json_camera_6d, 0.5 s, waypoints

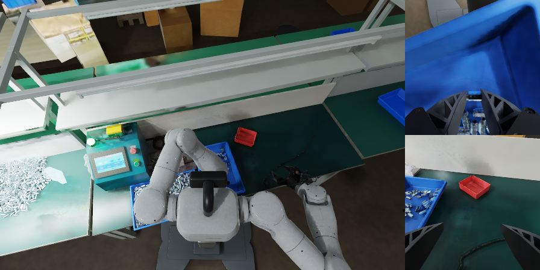R 433 203 1150, -31 -36 88, 93 -33 20, 80. L 86 325 1304, 1 52 85, -100 -7 6, 26. Camera 1314, -1 -52 -85
{"right": {"position": [0.433, 0.203, 1.150], "rotation": [-0.216, -0.875, -0.432, 0.925, -0.325, 0.196], "gripper": 0.080}, "left": {"position": [0.086, 0.325, 1.304], "rotation": [-0.093, 0.851, -0.517, -0.996, -0.072, 0.059], "gripper": 0.026}}

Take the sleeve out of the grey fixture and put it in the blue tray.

{"right": {"position": [0.433, 0.203, 1.150], "rotation": [-0.216, -0.875, -0.432, 0.925, -0.325, 0.196], "gripper": 0.080}, "left": {"position": [0.086, 0.326, 1.307], "rotation": [-0.093, 0.852, -0.515, -0.996, -0.071, 0.062], "gripper": 0.042}}
